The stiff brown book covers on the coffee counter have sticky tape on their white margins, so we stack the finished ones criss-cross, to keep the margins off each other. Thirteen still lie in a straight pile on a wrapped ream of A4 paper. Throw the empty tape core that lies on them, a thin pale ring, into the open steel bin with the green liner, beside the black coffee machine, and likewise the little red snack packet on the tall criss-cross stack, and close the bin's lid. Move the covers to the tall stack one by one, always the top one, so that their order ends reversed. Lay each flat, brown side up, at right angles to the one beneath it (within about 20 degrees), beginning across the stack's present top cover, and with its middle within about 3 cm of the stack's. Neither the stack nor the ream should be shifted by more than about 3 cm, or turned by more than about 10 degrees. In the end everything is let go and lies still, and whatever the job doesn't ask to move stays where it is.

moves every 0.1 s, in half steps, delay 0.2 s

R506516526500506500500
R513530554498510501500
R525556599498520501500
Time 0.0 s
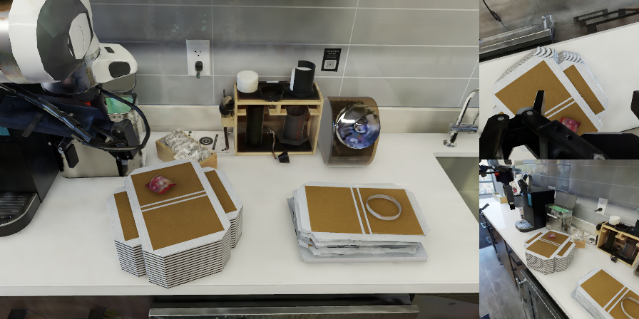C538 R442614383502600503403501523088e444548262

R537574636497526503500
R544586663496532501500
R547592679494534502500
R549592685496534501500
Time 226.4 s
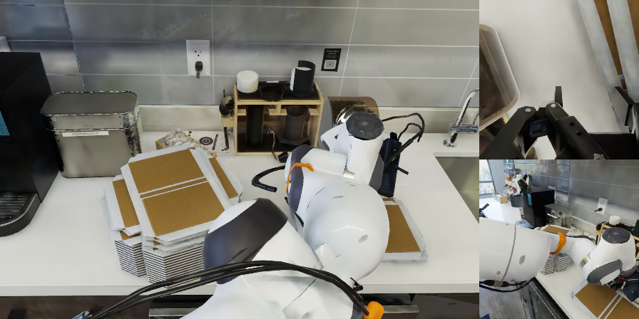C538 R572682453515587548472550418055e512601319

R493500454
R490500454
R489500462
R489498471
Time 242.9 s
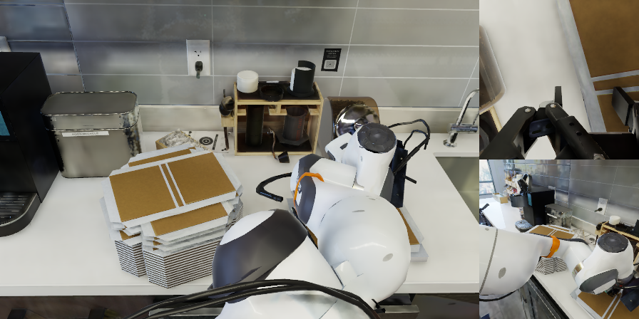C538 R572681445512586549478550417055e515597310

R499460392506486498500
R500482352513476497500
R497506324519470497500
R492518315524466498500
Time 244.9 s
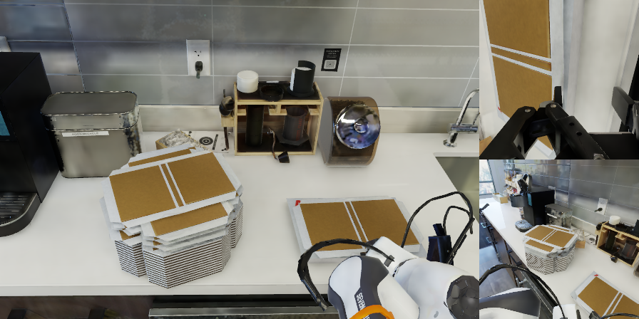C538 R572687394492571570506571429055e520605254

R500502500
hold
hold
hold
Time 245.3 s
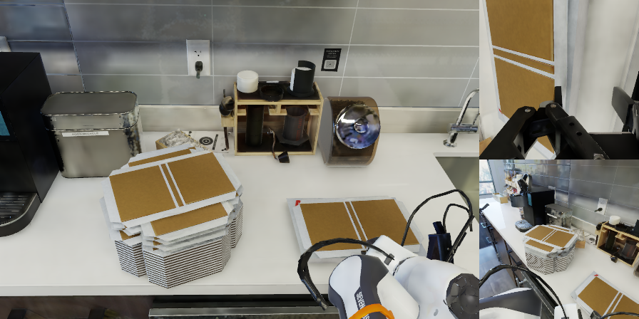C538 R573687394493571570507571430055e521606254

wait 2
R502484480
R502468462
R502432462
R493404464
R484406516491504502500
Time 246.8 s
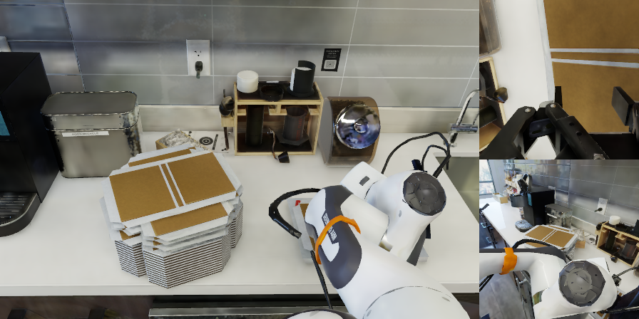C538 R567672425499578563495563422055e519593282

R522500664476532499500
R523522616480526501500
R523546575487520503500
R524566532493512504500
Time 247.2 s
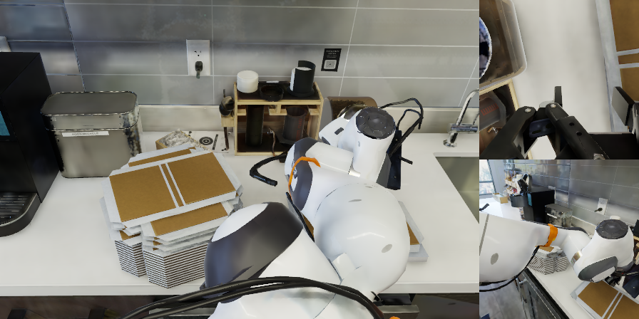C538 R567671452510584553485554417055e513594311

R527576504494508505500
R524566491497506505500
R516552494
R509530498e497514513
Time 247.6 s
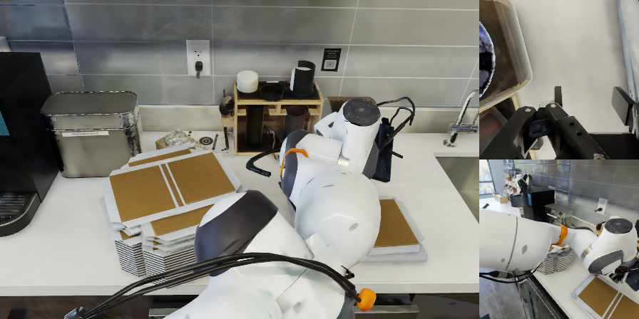C538 R568677459512586549480551416055e510601322

R504518502e495506512
R501510502
R497506503
R497506503
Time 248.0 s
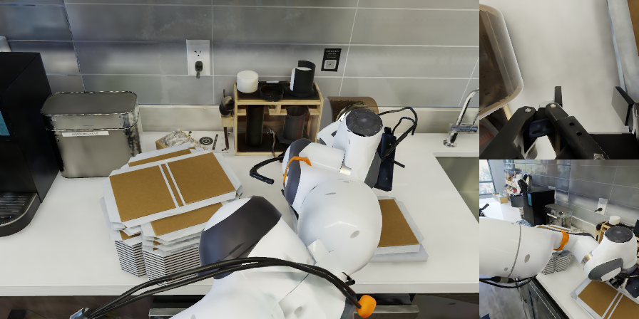C538 R570682458513586549479550416055e511603323

R497506500
R499506498
hold
hold
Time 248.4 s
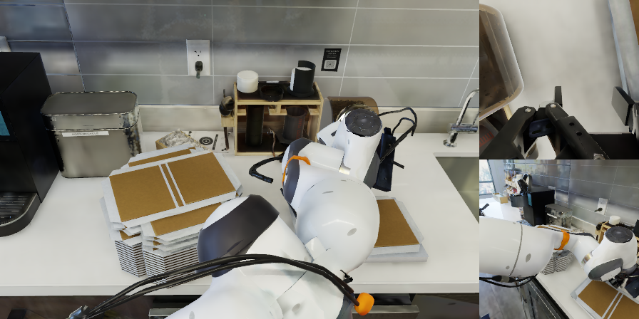C538 R570682458512586549478550416055e510604323

hold
hold
hold
hold
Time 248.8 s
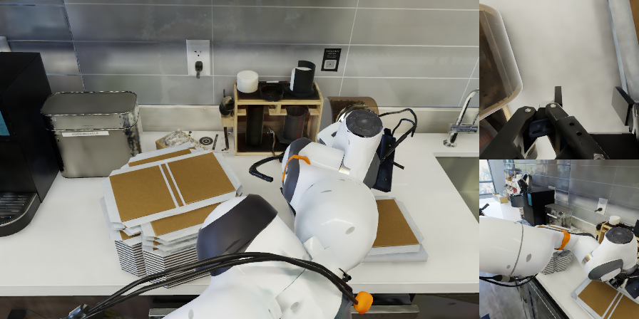C538 R570683458512587549478550416055e510604324

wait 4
R500500490
R502500483
R503500472
R502498462
R501498455
R499500452
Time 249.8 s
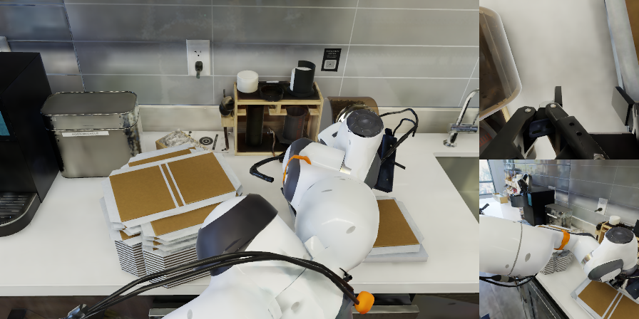C538 R570683457512587548478550416055e510603323

R496502451
R493502451
R490504451
R489504452
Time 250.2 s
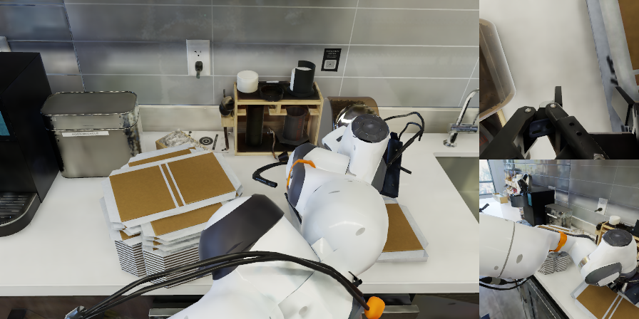C538 R572682452513587548478550416055e511599319

R488502463
R485500476
R483484486
R484470493
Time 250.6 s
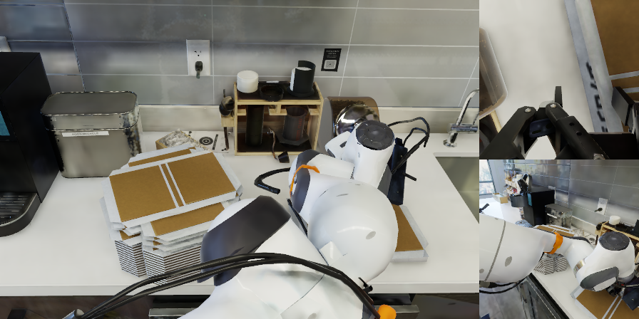C538 R573682446513587548478550416055e512596315

R487452472
R491438445504494502500
R494456396510484500500
R494476355517476499500
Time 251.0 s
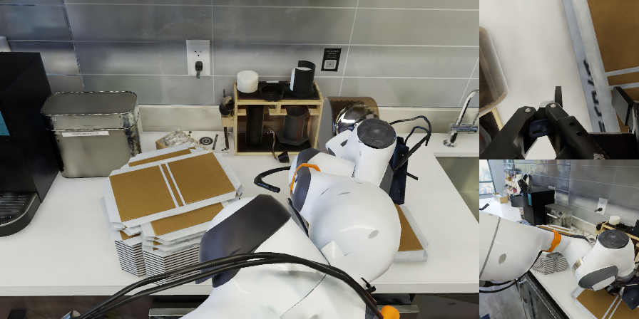C538 R573679445513587548478550416055e513593311

R492498327523470499500
R487510318527466498500
R481508324530464499500
R477500340536462499500
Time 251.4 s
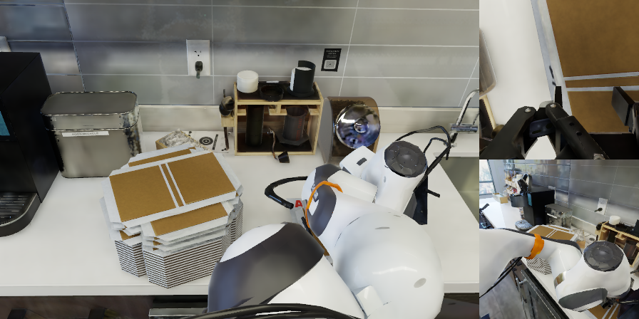C538 R576677424508584554486554417055e516588293

R479502374536464499500
R485506403537468498500e509590339
R487516459530478499500
R489518506523486499500
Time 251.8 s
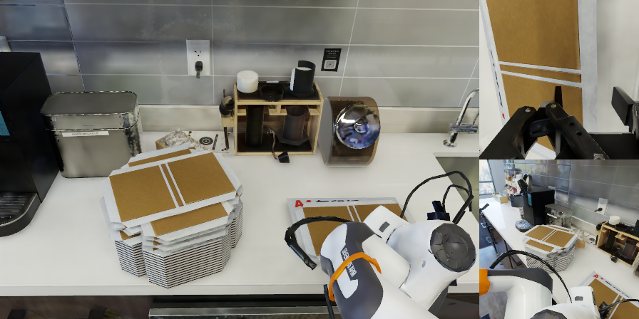C538 R575683396498579562500562421055e518592265

R492498535517492499500
R502482543513496497500
R512472534511498494500
R522468523509500492500
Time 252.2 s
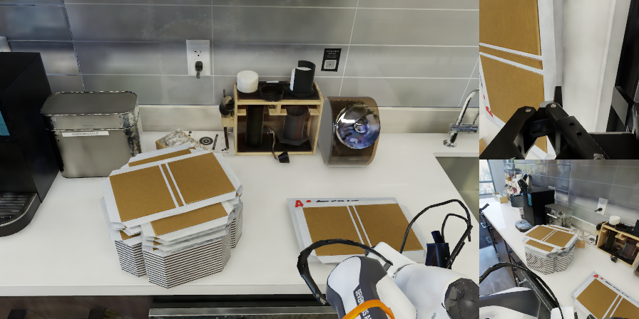C538 R571690391491573567504568427055e519600255

R527468517508500494500
R527468517508502494500
R521472516506500495500
R513480513505500496500
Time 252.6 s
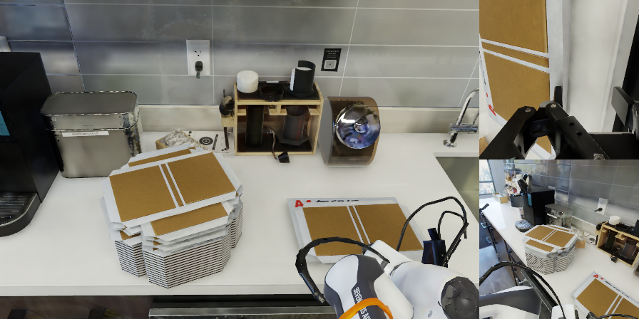C538 R571690392492573568505569428055e520601256

R505490509
R501498504
hold
hold
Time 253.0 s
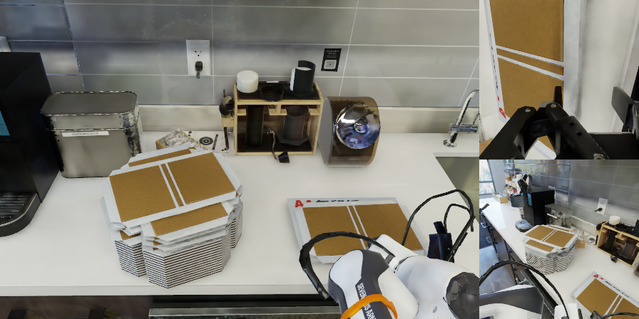C538 R573686394493571570506570429055e520602256

hold
hold
hold
hold
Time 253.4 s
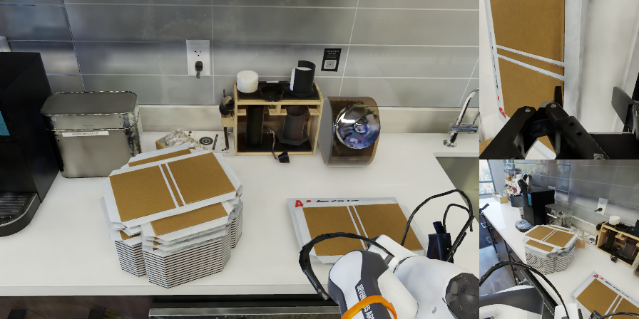C538 R573687395493571570507571430055e520602256

R502486480
R503470463
R502436462
R497410461
R485408507491504502500
R478420552485510504500
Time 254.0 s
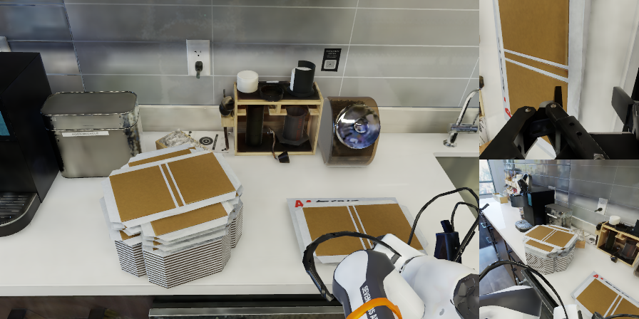C538 R575681393495569572507572431055e519601254

R473456611478518505500
R474484657471524506500
R488498684468530503500
R502500693469534500500
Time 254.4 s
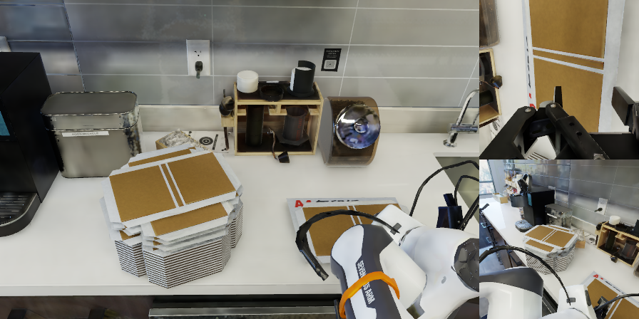C538 R573670401496571570503570429055e518596259

R515492693469538497500
R522488687472538497500
R526492666473536499500
R526500650476534499500
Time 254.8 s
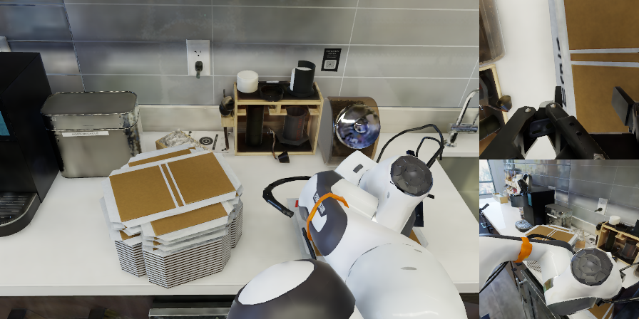C538 R568672431503580560492560421055e517590291

R529526601482526500500
R529550559488520502500
R529568520493514504500
R530576496495510504500
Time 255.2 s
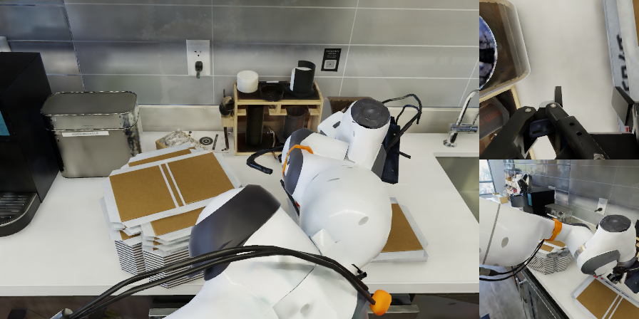C538 R567671454512585551483552416055e510593316

R527564488495508504500
R519548492497506503500
R512530498
R506518501
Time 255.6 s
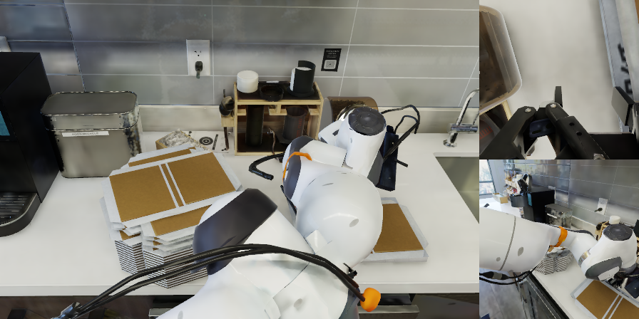C538 R570680455512587549480550416055e510599321

R504512502
R506510501
R506510498
R506512498
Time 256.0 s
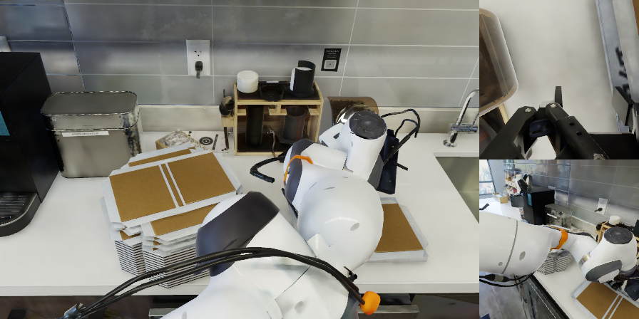C538 R570681455512587548479550416055e510600321

R506510498
R503508500
R501504502
hold
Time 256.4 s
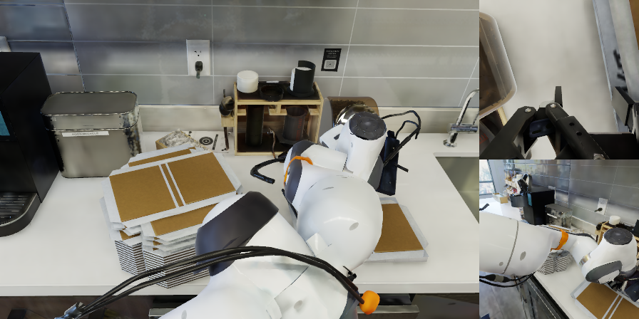C538 R571682454513587548478549416055e510600321

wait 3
R501498492
R504498483500502500500
R504498473
R503498463
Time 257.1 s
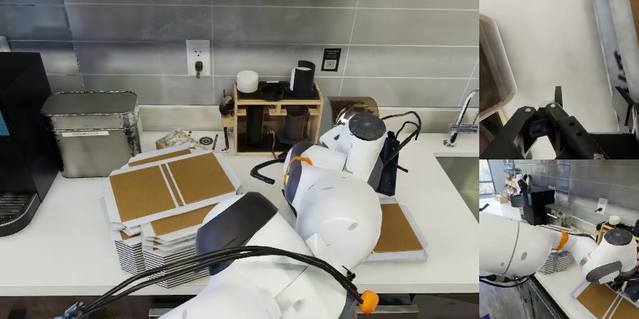C538 R571683455513587548478550416055e510601321

R500500456
R493500448
R491500442
R487502438
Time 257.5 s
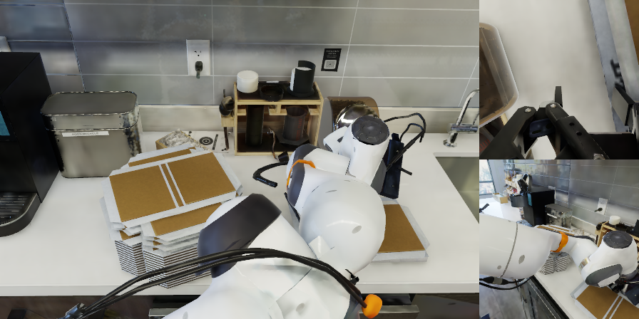C538 R574683453514586549477551417055e511600320

R485500447
R483500457494498502500
R480484467494498502500
R480470473494496502500
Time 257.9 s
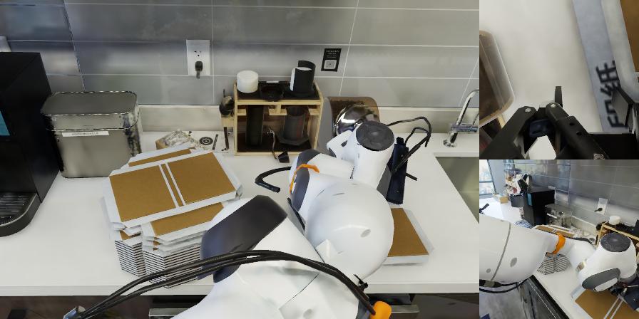C538 R575682449515586550476552418055e512598317

R481452448497494503500
R483438423500492503500
R485456372504482502500
R484480334510472500500
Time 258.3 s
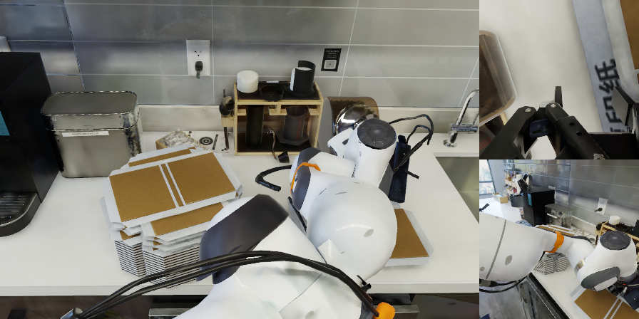C538 R575679447514585550477552418055e512595313

R478504308517466499500
R472518297520462499500
R463520302523460499500
R459512316527458501500
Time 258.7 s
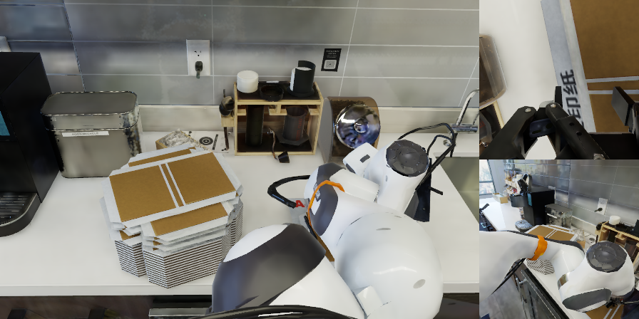C538 R578675427510582556485557419055e516590294

R457518351528460500500
R460524383530464499500e501570335
R460534442524472501500
R461538491517480502500
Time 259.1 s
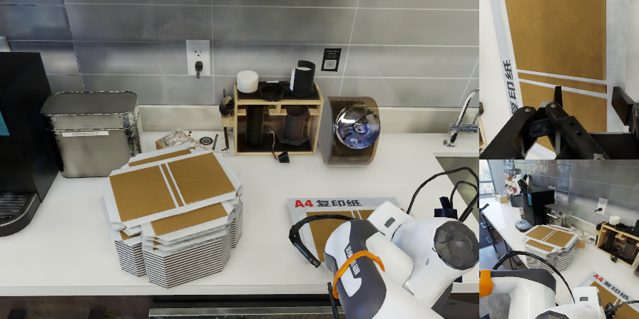C538 R578681398501577564498564423055e519593266

R465520521511486501500
R472502526507490499500
R484490518505492496500
R495484507501494494500
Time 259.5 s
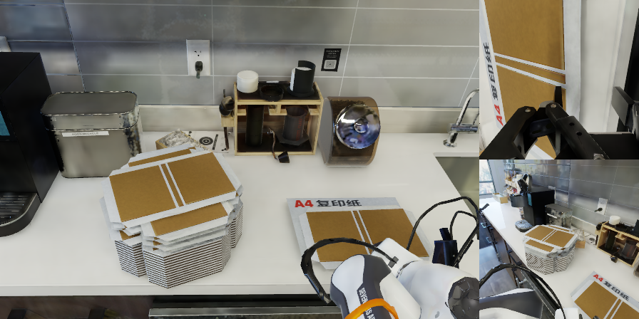C538 R575688393495572570502570428055e520602256

R498484501501494494500
R498484501501494494500
R497486500
R496488498
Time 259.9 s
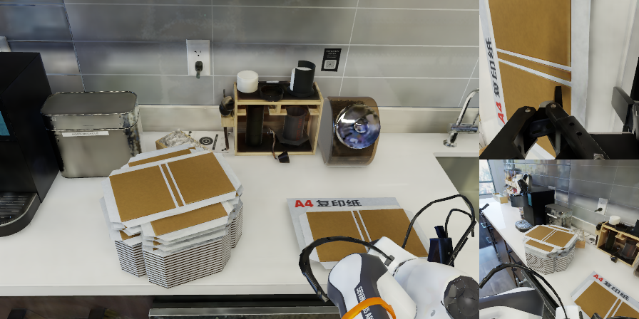C538 R574688394494571570503571429055e521603257

R496492495
R496496495
R495498494
R493500495
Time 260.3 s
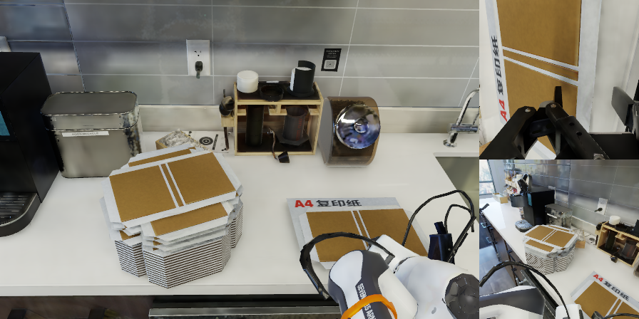C538 R574687395494570571506571430055e521603257

R493502495
R493504495
R496504495
R497504497
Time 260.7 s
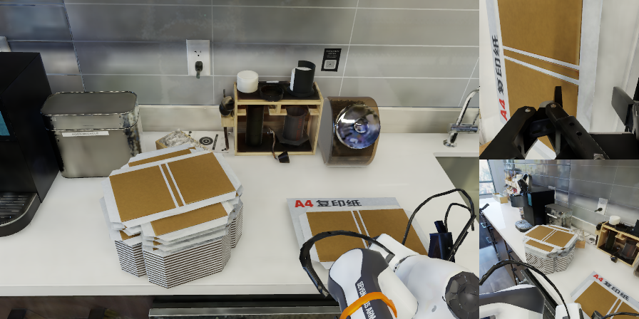C538 R574686395494571570506571430055e520601257

R500502497
hold
hold
hold
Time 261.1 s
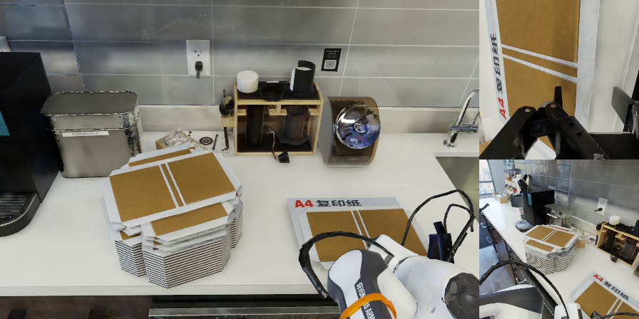C538 R573687394494571570506571429055e520601256

hold
R502484483
R505466465
R505426465
R501394470
R497400534494508499500
R493422594487516500500
R489460660477526501500
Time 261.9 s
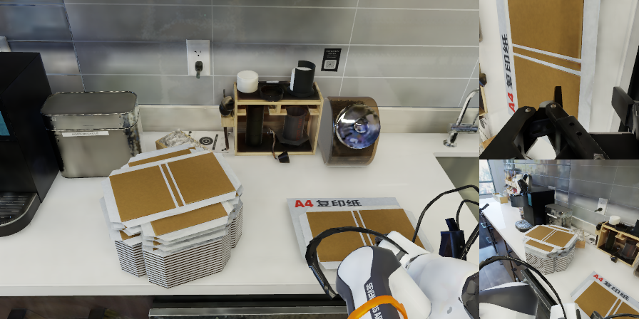C538 R575677390494570571505571430055e518598254

R498482704473534499500
R513492726472538497500
R525488728472540495500
R534488713475540495500
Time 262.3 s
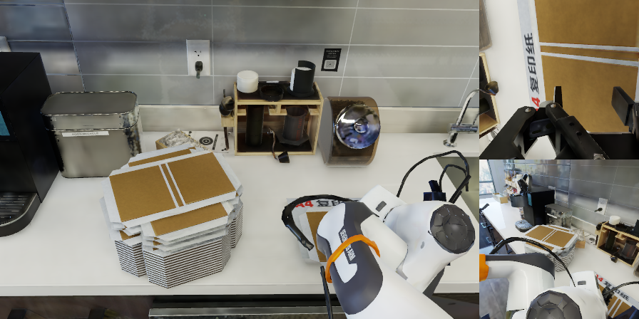C538 R570672410497577564496564423055e517589271

R536496697476540496500
R536526644480532498500
R536556600486526499500
R534582550493516501500
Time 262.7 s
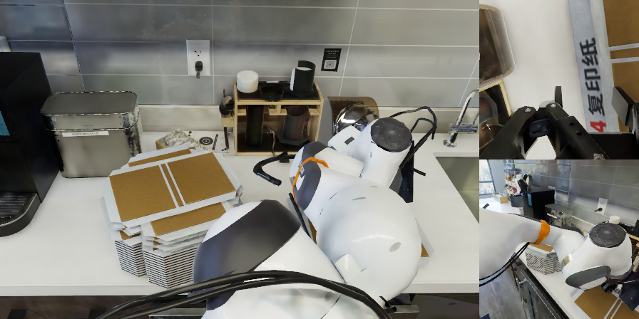C538 R569669441509584553484554417055e512587304

R534600519497510503500
R531598503497506503500
R523584502
R513562510
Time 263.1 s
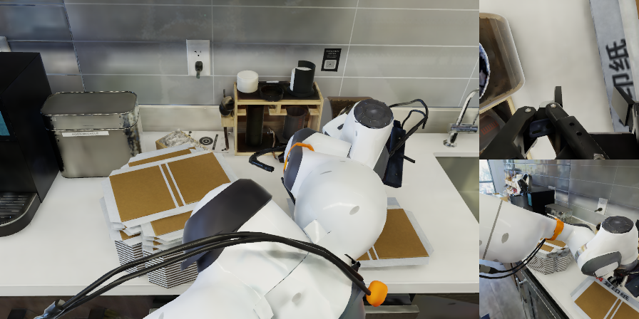C538 R571673450513587548478550416055e509591317

R506546513
R504538515
R504536515
R505538512
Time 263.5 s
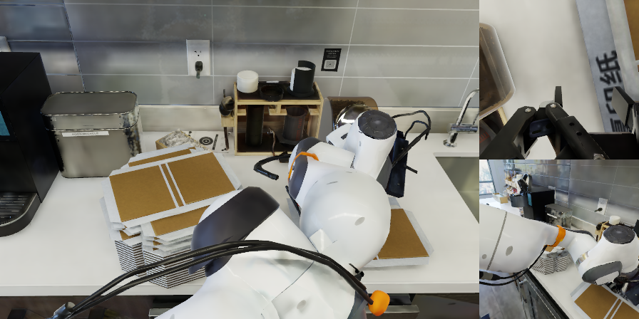C538 R573678449512587547477549416055e510595317

R505540512
R503536510
R503526510
R502512506
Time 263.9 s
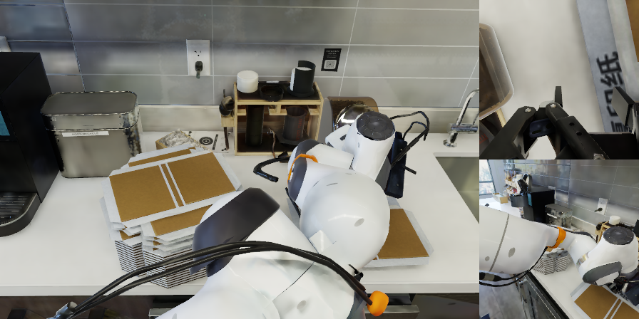C538 R573680449513587547477549416055e510596318

R503500503
hold
R499498496
R499498496
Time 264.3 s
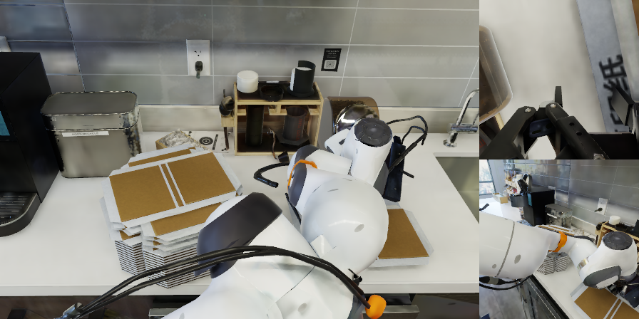C538 R573683451513587548477550416055e511599319

R499498496
R499498496
R499498496
R499498496
R499498496
R499498496
R501498489
R502498480500502500500
R503498472
R500496466
R497498461
R492498460
